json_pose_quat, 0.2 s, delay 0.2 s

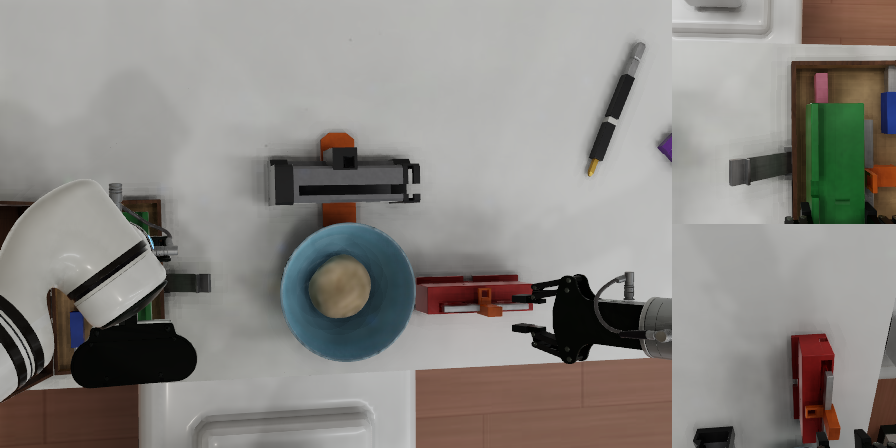R 205 -176 113, -1 50 -87, -100 -2 0, 25. L 271 246 38, 0 0 -100, -4 100 0, 44. Camera 303 205 854, 0 -22 -98, 1 -98 22
{"right": {"position": [0.205, -0.176, 0.113], "rotation": [0.182, -0.692, 0.674, 0.184], "gripper": 0.025}, "left": {"position": [0.271, 0.246, 0.038], "rotation": [0.002, 0.022, -1.000, -0.001], "gripper": 0.044}}

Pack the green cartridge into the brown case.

{"right": {"gripper": 0.026}, "left": {"gripper": 0.056}}
